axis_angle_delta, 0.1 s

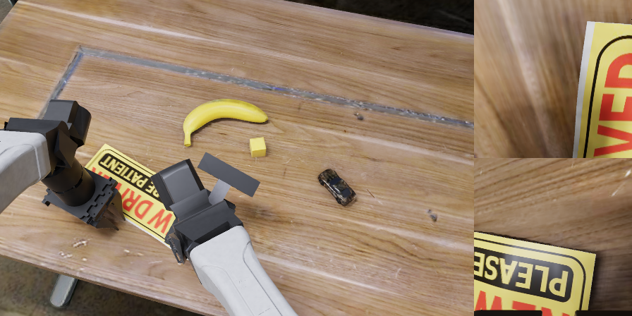R 395 137 17, 43 20 -88, -16 -94 -29, 0. L 402 267 13, 5 -6 -100, 97 -25 7, 17. Camera 161 -11 750, 49 13 -86, 25 -97 0

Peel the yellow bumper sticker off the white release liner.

right position: -0.4 -0.2 -0.8; rotation: -0.43 0.73 0.53 1.8
left position: -0.9 0.6 -2.0; rotation: 0.48 0.88 -0.01 9.8; gripper: 1.8
